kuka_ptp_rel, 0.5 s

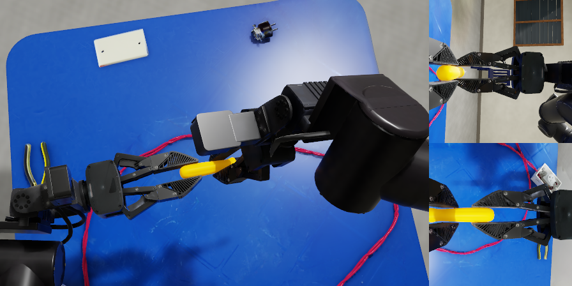R joints -35 -39 61 -126 9 62 62, 321 -16 257, -4 43 -90, 100 9 0, 21. L joints 3 19 -12 -78 14 -23 -76, 317 32 263, 8 -99 -7, -100 -8 0, 22. Camera 174 17 1028, 23 -3 -97, -15 -99 0

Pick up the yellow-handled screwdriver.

R: PTP_REL {A1 -0.08, A2 0.06, A3 -0.01, A4 0.19, A5 -0.02, A6 -0.15, A7 0.05}
R: GRIP(46.0)
L: PTP_REL {A1 0.05, A2 -0.21, A3 -0.09, A4 0.24, A5 0.36, A6 -0.37, A7 -0.18}
L: GRIP(0.0)
